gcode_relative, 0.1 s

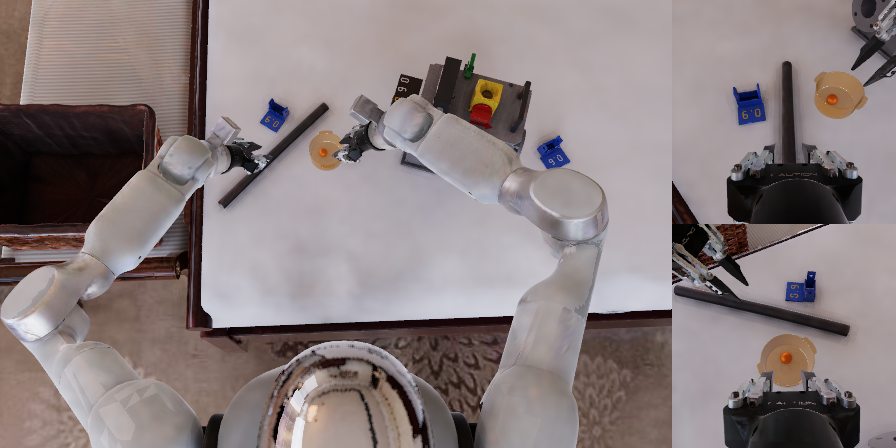R 625 -12 55, 22 44 -87, 89 -46 -1, 36. L 622 158 44, 43 -40 -81, -68 -73 0, 35. Camera 51 11 1278, 31 -1 -95, 0 -100 1

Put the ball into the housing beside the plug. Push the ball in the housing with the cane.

T1 G91 G1 X-0.6 Y1.6 Z-1.5 A0.0 B0.0 C0.0 S35.0
T2 G91 G1 X0.2 Y-0.8 Z-1.2 A0.0 B0.0 C0.0 S35.7
